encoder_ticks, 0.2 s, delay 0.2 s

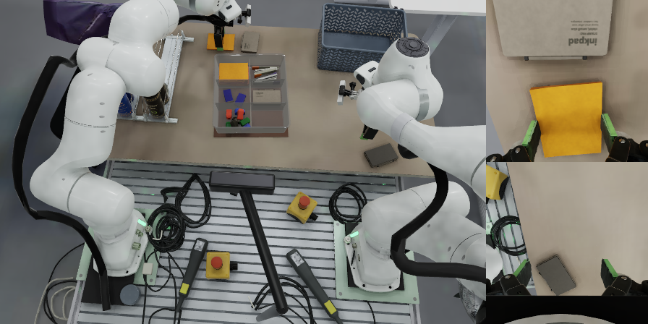R joints 19 -46 -4 -163 -2 119 -66, 292 -338 131, 0 0 -100, 99 -11 0, 84. L joints -17 47 -7 -69 6 115 66, 699 132 8, 0 0 -100, -100 0 0, 75. Camera -281 -1 1082, 41 2 -91, 6 -100 1
2259,1521,2000,188,2025,3401,1299,84,1859,2581,1971,1262,2121,3359,2804,75

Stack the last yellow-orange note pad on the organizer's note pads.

2259,1521,2000,188,2025,3401,1299,83,1834,2400,1956,1114,2109,3324,2737,64
